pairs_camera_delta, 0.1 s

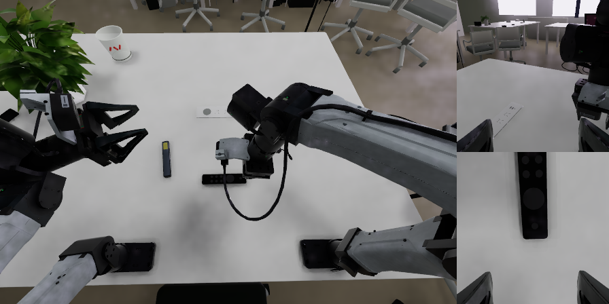R 56 40 471, -18 45 88, 0 -89 46, 60. L -187 -62 335, 87 -44 22, 49 78 -39, 64. Camera 567, 0 -44 -90

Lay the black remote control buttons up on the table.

R: position x=-8 y=-7 z=-13 rotation rx=+1.5 ry=-3.4 rz=+0.0 | L: position x=+0 y=+0 z=+0 rotation rx=-0.1 ry=+0.0 rz=+0.0 grip=+1
